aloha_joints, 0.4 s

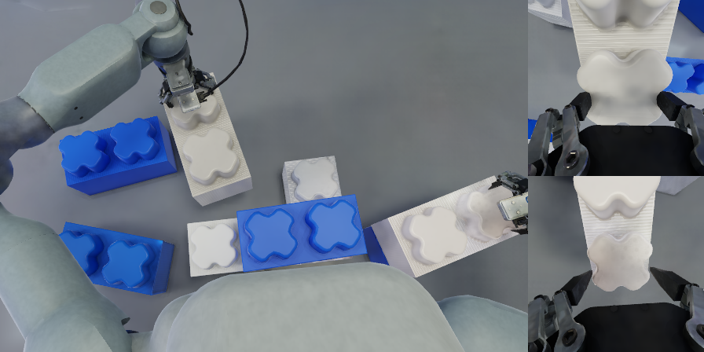R joints 15 -26 -63 113 -6 18 -73, 193 -538 366, -1 1 -100, 96 27 0, 101. L joints -28 -54 72 -81 6 -30 76, 532 158 358, 1 -1 -100, -25 97 -1, 91. Camera 109 18 1205, 25 -2 -97, -9 -100 0
[-0.480, -0.941, 1.253, -1.414, 0.098, -0.517, 1.330, 0.89, 0.260, -0.445, -1.100, 1.974, -0.100, 0.317, -1.282, 0.99]

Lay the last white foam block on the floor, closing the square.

[-0.332, -0.984, 1.359, -1.365, 0.355, -0.590, 1.080, 0.59, 0.260, -0.445, -1.100, 1.974, -0.100, 0.317, -1.282, 1.00]
